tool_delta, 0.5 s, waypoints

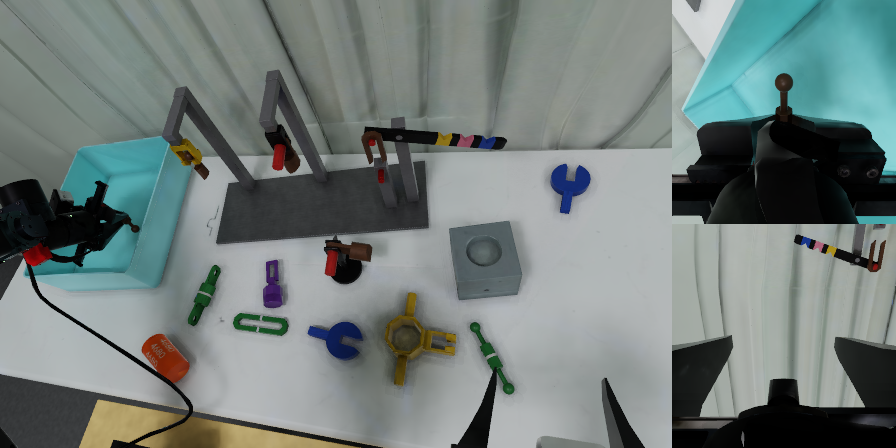R 75 441 69, 17 5 98, -98 0 17, 85. L -614 628 456, 11 78 62, -60 54 -58, 16. Camera 705, -22 84 50, 97 26 0

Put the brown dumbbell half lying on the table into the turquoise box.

L509514528501499500484
